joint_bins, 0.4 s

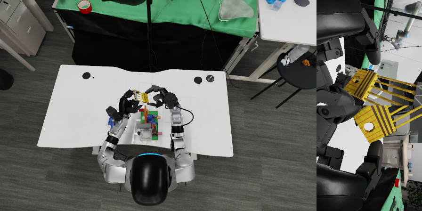R joints -35 -1 -5 9 -1 25 28, 358 17 257, -18 98 -3, 96 19 19, 48, tips 2 56 135, -1 114 130, -42 45 65. L joints -19 29 -23 1 -55 -5 11, 345 63 273, 14 -93 34, -97 -20 -14, 60, tips 9 -49 129, 9 -120 134, -36 -43 61. Camera -3 -33 1091, 36 0 -93, -2 -100 0

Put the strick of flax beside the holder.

128 128 128 128 128 128 128 0 128 128 128 128 128 128 128 128 128 121 124 125 131 130 130 127 174 128 128 128 128 128 128 128 128 128
